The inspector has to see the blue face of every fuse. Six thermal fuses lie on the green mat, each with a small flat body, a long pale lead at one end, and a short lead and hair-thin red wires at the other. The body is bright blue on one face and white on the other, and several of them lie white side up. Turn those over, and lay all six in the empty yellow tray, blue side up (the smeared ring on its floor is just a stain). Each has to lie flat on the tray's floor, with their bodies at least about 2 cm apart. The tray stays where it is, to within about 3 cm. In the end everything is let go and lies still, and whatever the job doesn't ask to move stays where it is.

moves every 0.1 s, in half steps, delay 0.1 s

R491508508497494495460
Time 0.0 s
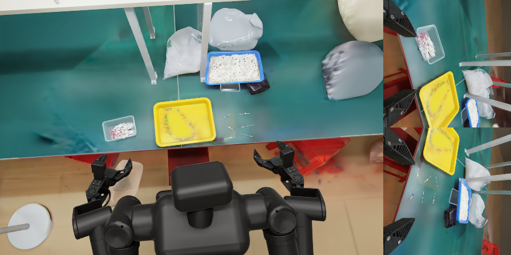C573 R586756311475559577594498533108e589712179 L419757300514559580598500482108e441721172

R481516513495486490460
R470524522492474485460e603486547
R465530525488466479460e629484571
R463538524483458474460
R461536532486456472460
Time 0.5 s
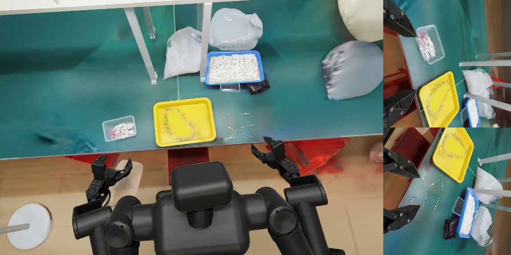C573 R580762315469569566585489551057e607710191 L419757300514559580598500482108e441721172

R461538532486456471468
R459540529486456472482
R463540530486456472492
R466542529484456470500
R466542529484456470500
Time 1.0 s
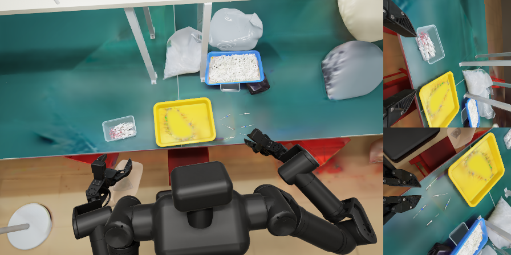C573 R570773322467585542555481581019e631705225 L419757300514559580598500482108e441721172

R472542531486456471500
R485538529489462474500
R495528524492472479500e483518574
R485534527489466476500e467552572
R471542527487460475500
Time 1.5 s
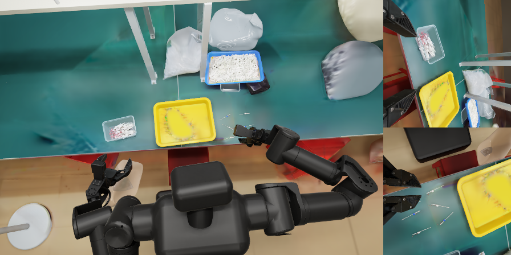C573 R565783326477595521522484596019e634699257 L419757300514559580598500482108e441721172

R467550525485458474500
R473550521487460475500
R480548517489462476500
R488540511489470480500
R493532508492478485500
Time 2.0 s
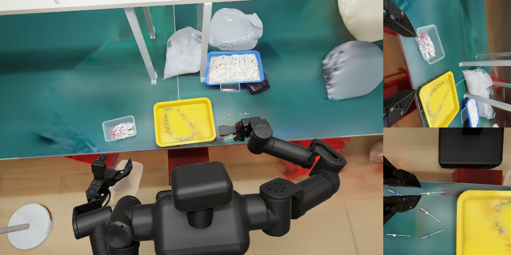C573 R560796330495600503484496599019e623710274 L419757300514559580598500482108e441721172

R496526505496488492500
R497524501497494497500
R499514502
R499504502
hold
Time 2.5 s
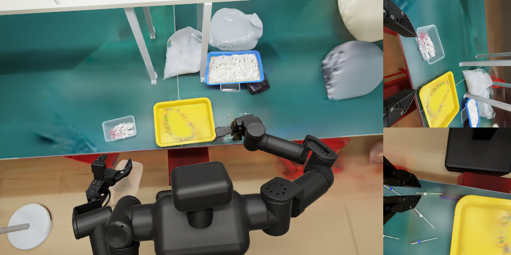C573 R559801331500600500476500597019e619712278 L419757300514559580598500482108e441721172

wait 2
R497504501
R494508500500502500500
R492510498
R492510498
R497508497
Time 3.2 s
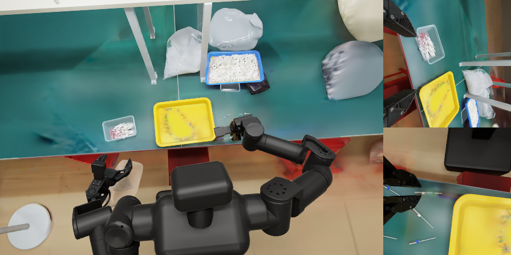C573 R558802331500600500477500597019e619713279 L419757300514559580598500482108e441721172

R498508499
R500512500
R499514497
R499510497
R499510497
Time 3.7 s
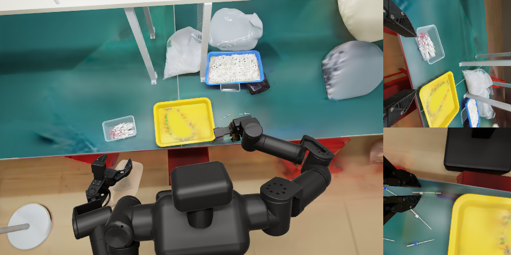C573 R558804331500600500477500597019e618714279 L419757300514559580598500482108e441721172

R498512499
R499514497
R499510497
R501510498
R500510500
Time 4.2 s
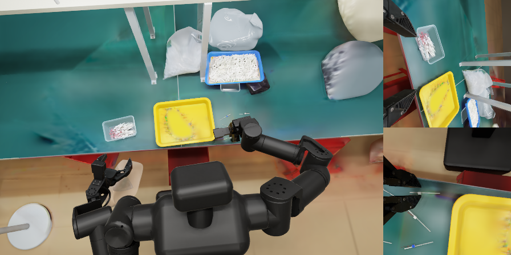C573 R558807331500600500477500597019e617715279 L419757300514559580598500482108e441721172

R499512497
R499512497
R500500500
R500500500
hold
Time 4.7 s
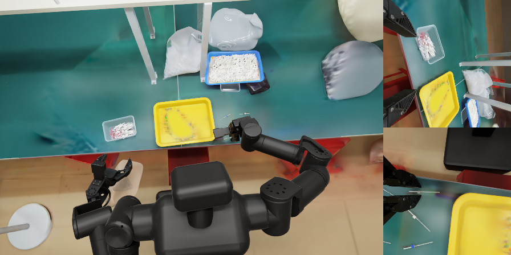C573 R558808332500600500477500597018e617715279 L419757300514559580598500482108e441721172

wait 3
R498502499
R498504499
R501504498500500500488 Le483484493
R501504498500500500488 Le483484493
R501504496500500500492 L497504495
R502504494
R500504494
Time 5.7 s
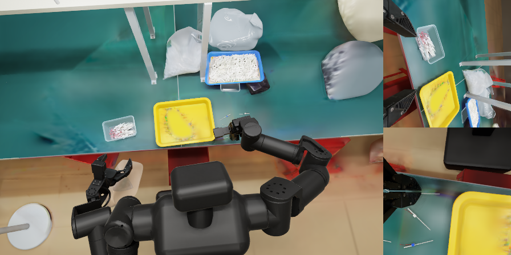C573 R558808333500600501477499597005e617715279 L420757300515559580598501482108e439720171

R500504494
R502504494
R500488494498500508500 L515500513503506499460
R500470494496502513500 L530502524504512495460
R498444506498504527500 L551504537507522490460e439496515
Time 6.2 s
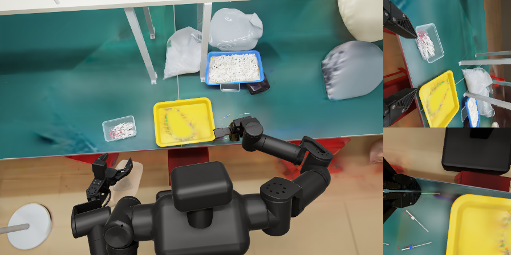C573 R557806331496600499477500597005e619714277 L421758301517558580598500479097e437720172

R493430510497504537507 L565502547512530487460e424498522
R486422519495506542500 L573510548510538487460
R470422522496506547500 L583508557514542483460
R460432527496506547500 L585504562516542482468
R450442526494506546500 L586506560514540483483
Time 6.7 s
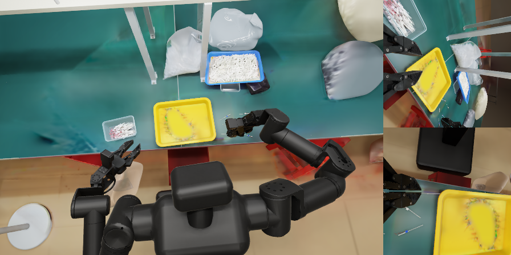C573 R549789332459591493480498598006e627706271 L439759313548545575586492450030e421723182

R439452527494506546500 L586506560514540483493
R431458527495506549500 L586504560515542484500
R425466525493506548500e471556499 L587504558515542484500
R424472522491506548500e460568500 L587502556515542484500
R418474521493506550500 L590502555515542484500
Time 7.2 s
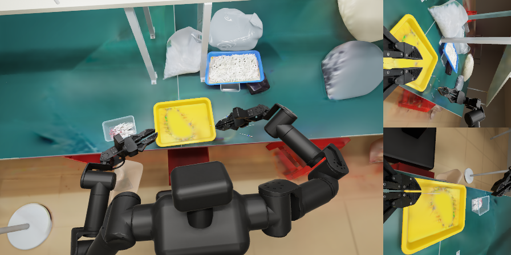C573 R531777338423564491485497599006e623713270 L461760327579527555560489420019e411735206

R420478521493506550500 L589502557515540484500
R419482519491506550500 L592500554515540484500
R417486516491506550500 L593498550516542482500
R423490512492504546500 L587496544514536483500
R427492511493504542500 L578498539512532487500
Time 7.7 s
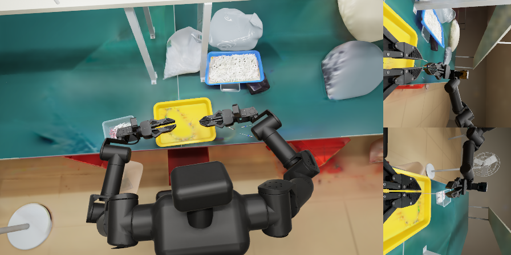C573 R510771342403522491491498600006e607731272 L484761338597508524525495403019e417744237

R443494509494504532500 L561498525509526490500
R456498505495504524500 L548496519507518492500
R472498504498502512500 L534496511503510497500
R477500501 L527498506
R489498503e487508496 L515498505
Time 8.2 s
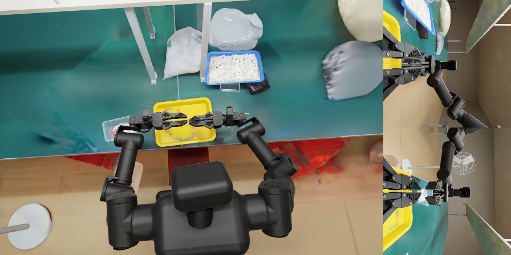C573 R498770343400500493493500600006e591740273 L496761343600500507507499400019e427746254

R495498503e491506495 L508498500
R501496504
hold
hold
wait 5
L502500501502500501481
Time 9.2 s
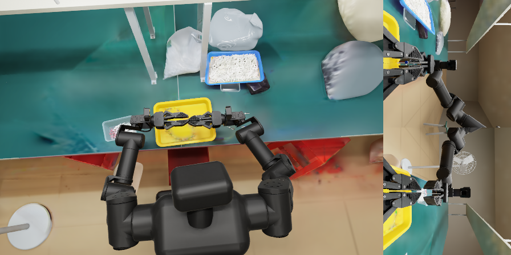C573 R497770343400500493493500600006e590741273 L498761343600500507507499400019e427746255

L502500501502500501481
L502498501501500498488
hold
hold
hold
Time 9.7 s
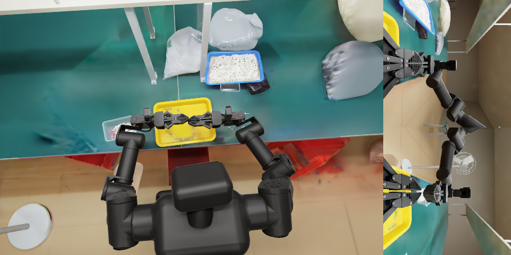C573 R497770343400500493493500600005e590741273 L498761343600500507507500400000e427746255

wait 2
R500500500500502500514
R502500501500502500513
R503500499500500500510
hold
R516502501498502493500 L487504500500498508500
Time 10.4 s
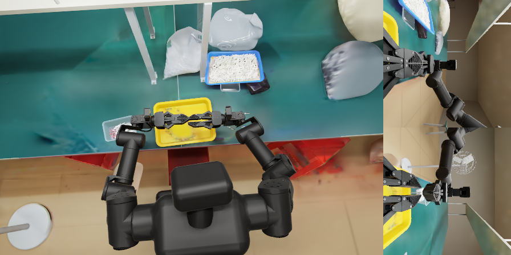C573 R496769343400500493493500600017e591740272 L498761343600500507507500400000e427746255

R531504501496504486500 L475506499499498516500
R550506501494506473500 L466510496497500529500e445480489
R559508499493510462500 L462516494496500539500
R570508497493510454500 L464524489498500547500
R573510493492510451500 L466528487497500549500
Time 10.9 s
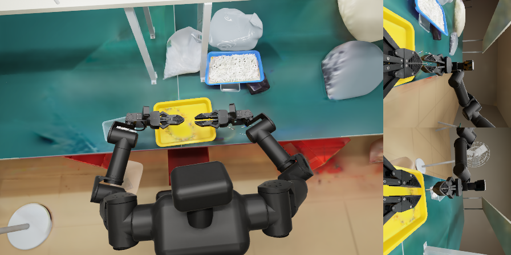C573 R507772345403523500501507600018e606733269 L491764342597523508508499400000e417742253

R576512497492510451500 L473534485497500549500
R574512498492510451500 L476538488497500549500
R571512499492512451500e537452501 L483540486497500549500
R570512499494512452500e523462507 L485540489497500549500
R568516502494512452500 L489542488497502549500
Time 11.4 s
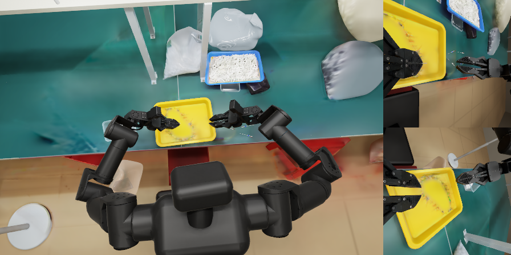C573 R528777344423564506517512598018e621718269 L484776339576564507510498401000e407735255

R568520502492510451500 L491542489497502549500
R565524501491510453500 L495542490497500549500
R562528503491512453500 L497542491497500549500
R554534502491512453500 L503542490495502549500
R548538500491510453500 L502542494495502549500
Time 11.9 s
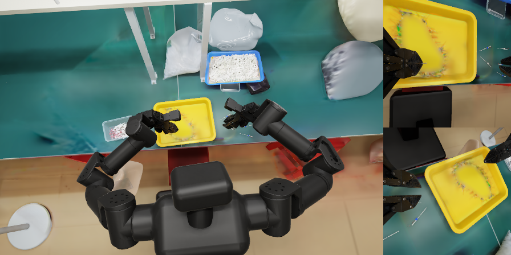C573 R548786344460592506535509593018e619713277 L481788336540592504512499401000e410730267

R538544499493508456500 L499540497496502547500
R531548501492508458500 L496538499497500543500
R517542499494506467500 L495530503500500534500
R508534502495504475500 L495524503500502527500
R502528501498504487500 L495520503500500515500
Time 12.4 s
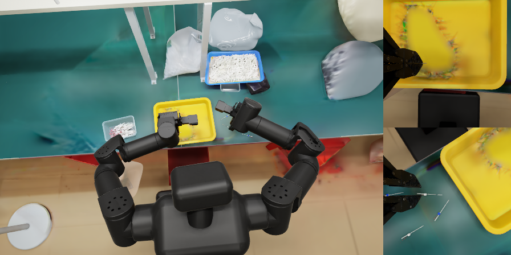C573 R557797343495600500544502590018e608713290 L481798335505600500512500401000e422726283

R507516513502502492500 L499518504
R501512503 L497512503
R496506499 L500506500
hold
hold
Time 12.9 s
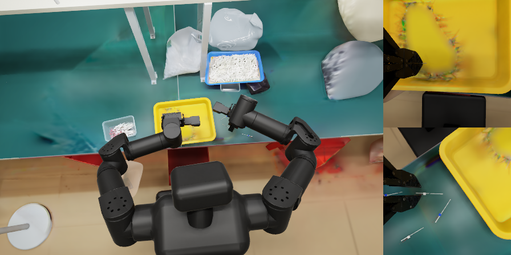C573 R558801344500600500546500589018e604711295 L481801335500600500512500401000e425726285

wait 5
R497506503 L500510500
R494512505 L499520502
R495518503498502499500 L498522499
R495520503 L499518497
R497522501 L501514498
R501524498 L501510498
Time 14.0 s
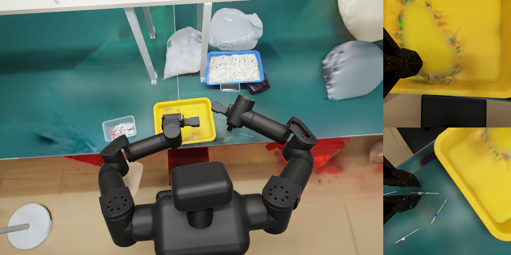C573 R556804346500600500546500589018e602713295 L480805335501600500512500401000e426728283

R501522496 L500506500
R501516496e501492504 L500504500
R501510498e502486507
R505504504
R506504502500502500488 L500500500499500502514e506508494
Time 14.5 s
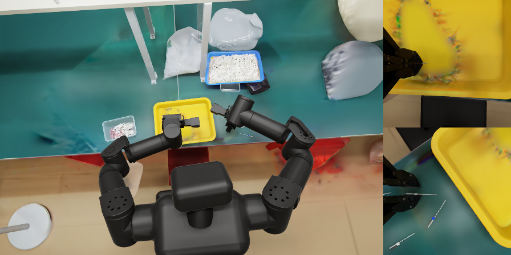C573 R555808345500600500546500589018e602713296 L481806335501600500512500401000e426729283

R506504500500502500488 L500500500499500502514e506508494
R503504497500500500492 L501502498500500500511
R502504492
R502504492
R502504492
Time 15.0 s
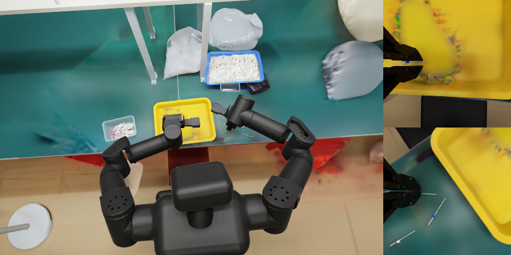C573 R556808346500600501546499589006e602712296 L481806335500600500512500401012e426729282

R502504492
R502488494500498508507 L500488500500500492506
R500472494502496515500 L502476501500500485506
R501446503506494527500 L499464502503500471500
R493432502507490538500e584444453 L504458501504500461500
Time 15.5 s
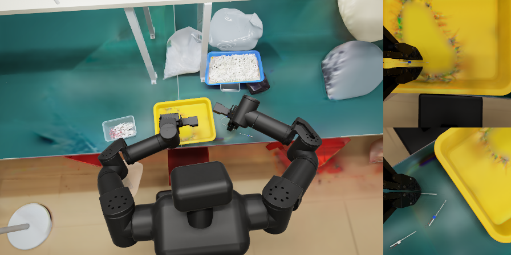C573 R555804345491600501544503590006e608710293 L481803335508600501511500401017e423730279

R488424505510490541500e582446444 L497452501505498456500
R475422505514488544500 L501446503505500451500
R456432501512486548500 L499444504505500451500
R450444499510488547500 L498446508505498451500
R440454498509488547500 L498448508505498451500
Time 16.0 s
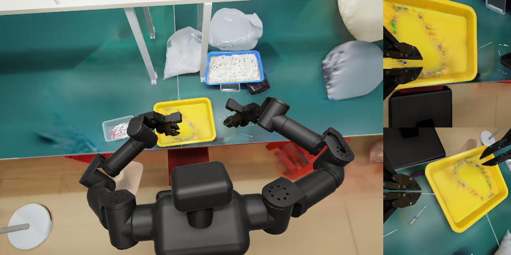C573 R545785346450587507530509595006e624700280 L483789336549587504509499400018e410733263

R440462498509488547500 L495450511505498451500
R434470498509488547500 L496452513504498453500
R432476498509488547500 L497454516502496453500
R423480497508488549500 L505454518503498451500
R421484497508488549500e459578498 L509456518503498451500
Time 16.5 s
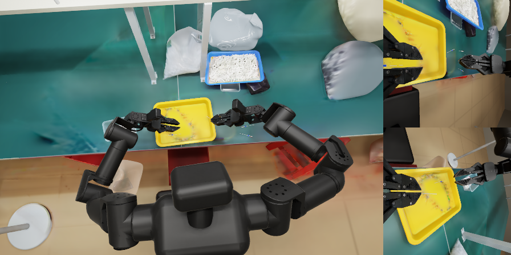C573 R524774345414552505511510599006e622708275 L485773339585552506508500400018e409737252

R421486497508488549500e443590501 L517460520502498453500
R420488496508488549500 L523462520504500453500
R425494498507488544500 L530470518504500455500
R427494498508490542500 L533478516503500457500
R443496501506494533500 L527486513502500467500
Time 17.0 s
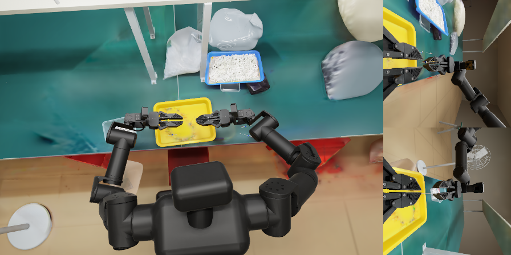C573 R506770344401515496497503600006e609726277 L491764342599515507507500400018e419743253

R458500501503496524500 L522492511501498475500
R471500506502498513500 L520494508500500487500
R474500504 L522498505
R487496502 L513498504
R495496503 L508500500
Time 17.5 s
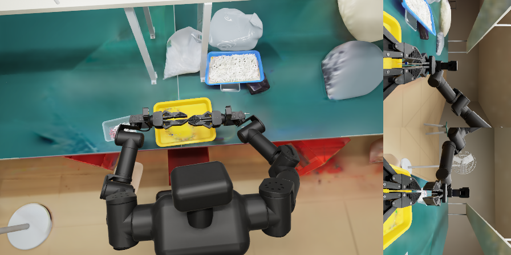C573 R496770344400500493493500600006e594735279 L496762344600500507507499400018e427745256

Re495506496
hold
hold
hold
hold
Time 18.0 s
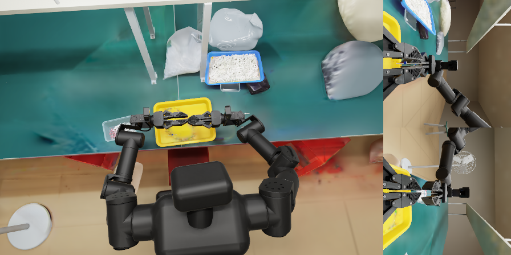C573 R496770344400500493493500600006e594735279 L497762344600501507507499400018e427745256

hold
hold
hold
hold
hold
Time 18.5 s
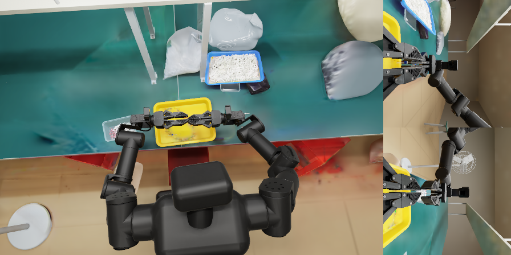C573 R496769344400500493493500600006e594735279 L497762344600501507507500400018e427745256

hold
hold
L500500500501500498482
L500500500501500498482
L500498500500500500488
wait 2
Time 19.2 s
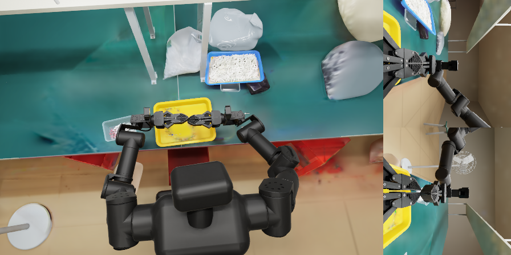C573 R496769344400500493493500600006e594735279 L497762344600500507507499400000e427745256

hold
hold
hold
R502502501500500500514
R502502501500500500513
R502500501500500500510
